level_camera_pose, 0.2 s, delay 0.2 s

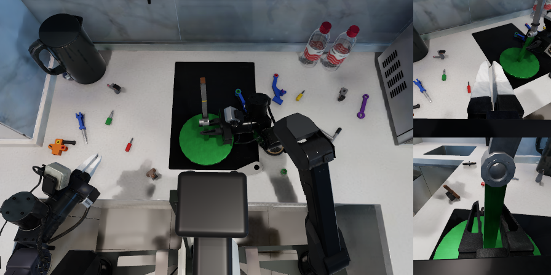R -18 815 310, -99 2 -11, -11 -1 99, 16. L -276 640 167, 42 27 87, 90 0 -43, 0. Camera 929, -1 95 32, 100 1 0
R496704327401502489489499599016 L431660292542527587590500457000

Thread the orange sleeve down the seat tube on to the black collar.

R494701325401499490490498599000
